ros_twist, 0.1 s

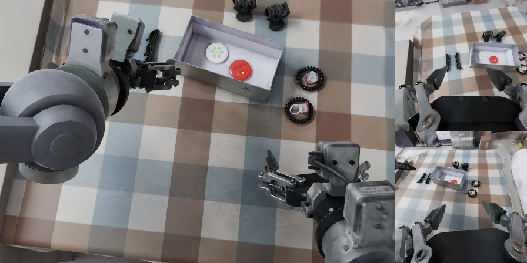R 387 -168 162, 66 14 -74, 21 -98 0, 88. L 523 81 148, 63 -11 -77, -17 -98 -1, 88. Camera 247 -39 745, 25 4 -97, 11 -99 -1

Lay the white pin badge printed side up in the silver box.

right_twist: {linear: {x: 0.000, y: 0.000, z: 0.000}, angular: {x: 0.00, y: 0.00, z: 0.00}}
right_gripper: {position: 0.088}
left_twist: {linear: {x: -0.141, y: 0.158, z: 0.024}, angular: {x: 0.00, y: -0.08, z: -0.08}}
left_gripper: {position: 0.088}
